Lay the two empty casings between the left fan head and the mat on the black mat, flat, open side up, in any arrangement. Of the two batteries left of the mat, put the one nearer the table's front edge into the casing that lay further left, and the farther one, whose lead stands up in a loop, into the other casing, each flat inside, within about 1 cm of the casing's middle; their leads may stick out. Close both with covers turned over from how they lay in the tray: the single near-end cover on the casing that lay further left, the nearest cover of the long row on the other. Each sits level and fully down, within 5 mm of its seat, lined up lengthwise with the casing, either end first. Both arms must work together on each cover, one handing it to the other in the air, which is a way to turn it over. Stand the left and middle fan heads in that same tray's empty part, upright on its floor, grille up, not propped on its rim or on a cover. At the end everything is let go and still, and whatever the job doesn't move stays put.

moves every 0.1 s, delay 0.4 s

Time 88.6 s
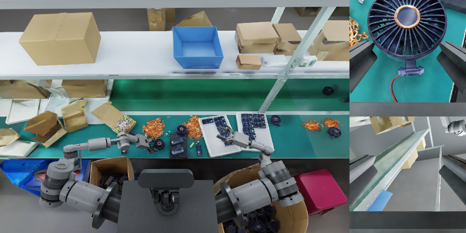C557 R572795407407492535469469410073e634782307 L465854406554582517530500405073e355756355

L500507500
L501507500
L500506500
L500505499
L500503499
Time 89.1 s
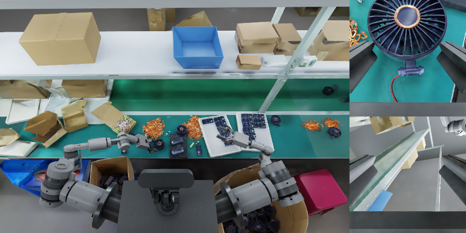C557 R572795407407492535469469410073e634782307 L465855406555582517530500404073e356756355

L500503500
L500501501500501500514
hold
hold
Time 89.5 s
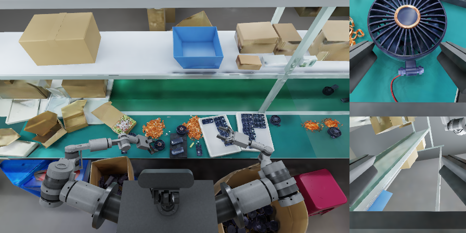C557 R572795407407492535469469410073e634782307 L465857406555582517530500404073e357757355

hold
hold
L492494497
L484488495
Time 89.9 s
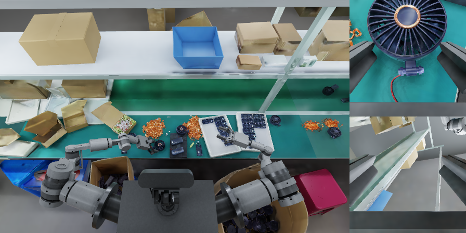C557 R572795407407492535469469410073e634782307 L465858406555582516529499404074e357757355

L489477497
L496469500
L482463505500491500500
L465461508500483500500
L458463507501482501500
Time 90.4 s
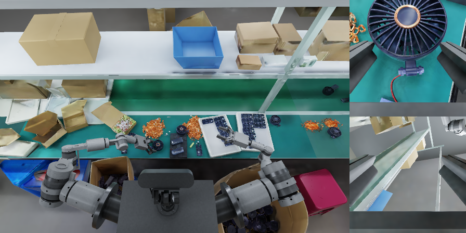C557 R572795407407492535469469410073e634782307 L461854404555582516528500404074e352755354

L459462507501482501500
L476479504501491501500
L493496501
hold
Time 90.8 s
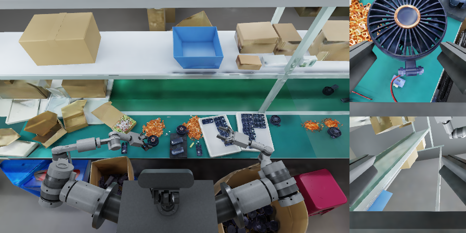C557 R572795407407492535469469410073e634782307 L452838407552582525545499411074e342752351

hold
L494505503499496499500e499504495
L478518512499487499500e497512483
L457532517500478500500e494520468
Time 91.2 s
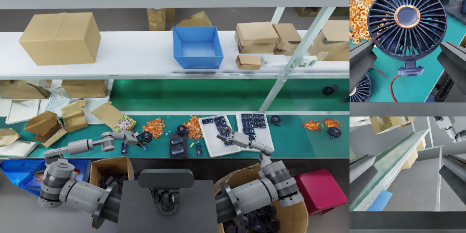C557 R572795407407492535469469410073e634782307 L444830409547582532556500417074e335751345

L441542514500474500500e492524457
L432546507500474501500e491522453
L435540499500478502500e492516457
L458525494500487501500e495509472
L484510496500495500500e498503489
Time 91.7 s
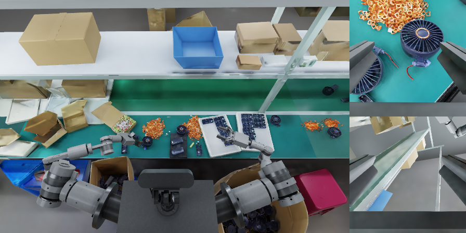C557 R572795407407492535469469410073e634782307 L431839414539582542574499433074e333756337

L498502499
hold
hold
hold
